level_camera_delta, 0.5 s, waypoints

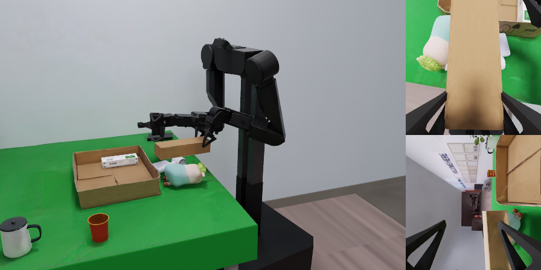R -233 614 1740, -6 -2 -100, 0 100 -2, 99. L -14 682 1753, -50 82 -29, -50 0 87, 72. Base. Camera 827, 0 34 94, 100 0 0

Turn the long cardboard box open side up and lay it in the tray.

R504507501502499499501 L500500500500500500494 B500500500
